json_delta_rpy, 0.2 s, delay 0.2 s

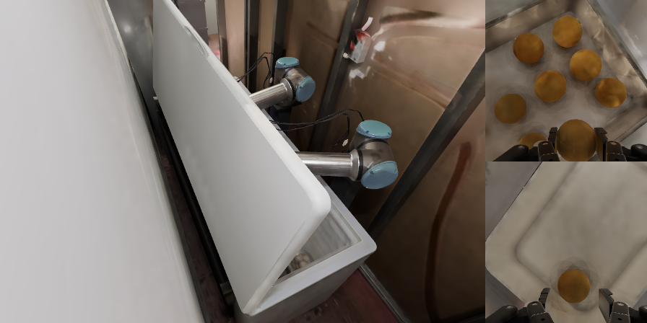R 519 -230 79, 3 -13 -99, -54 83 -13, 58. L 395 109 86, -18 -8 -98, -82 56 11, 45. Camera 769 695 1471, -31 -59 -75, -89 46 0

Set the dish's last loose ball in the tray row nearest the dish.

{"right": {"position": {"x": -0.2, "y": -1.5, "z": -10.5}, "grip": 0.66}, "left": {"position": {"x": -2.3, "y": -1.0, "z": -11.0}, "grip": 0.05}}
